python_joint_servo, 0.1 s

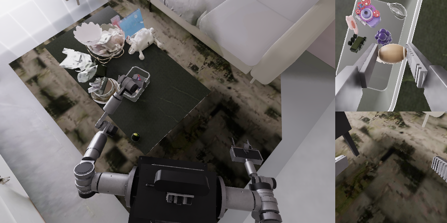R joints 65 -68 -68 -137 27 64 3, 320 -412 115, 79 -3 -61, -2 -100 2, 92. L joints -137 -84 124 -78 -20 91 -23, 637 308 136, 42 -7 -90, -15 -99 0, 31. Camera 60 49 1223, 34 2 -94, 11 -99 2
right.servo_j([1.140, -1.194, -1.194, -2.399, 0.477, 1.116, 0.055])
right.gripper.move(0.092)
left.servo_j([-2.389, -1.461, 2.159, -1.361, -0.357, 1.590, -0.406])
left.gripper.move(0.031)

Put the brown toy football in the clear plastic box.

left.servo_j([-2.396, -1.415, 2.085, -1.231, -0.385, 1.564, -0.311])
left.gripper.move(0.000)
